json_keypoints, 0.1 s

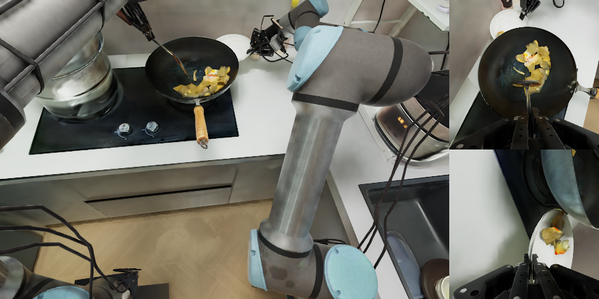R 840 -254 112, 29 57 -77, 34 69 64, 6. L 673 113 317, 11 -26 -96, -93 -38 -1, 10. Camera 34 4 742, 48 -12 -87, -14 -99 6
{"right": {"points": [804.7, -321.9, 204.3, 835.6, -262.4, 103.9, 844.4, -244.6, 120.5]}, "left": {"points": [659.5, 143.7, 431.9, 659.6, 107.4, 316.6, 687.0, 118.6, 316.9]}}

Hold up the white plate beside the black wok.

{"right": {"points": [784.9, -335.8, 205.8, 818.5, -274.6, 107.8, 826.0, -261.2, 120.7]}, "left": {"points": [679.5, 164.2, 399.7, 686.6, 115.2, 289.9, 706.2, 119.0, 291.3]}}
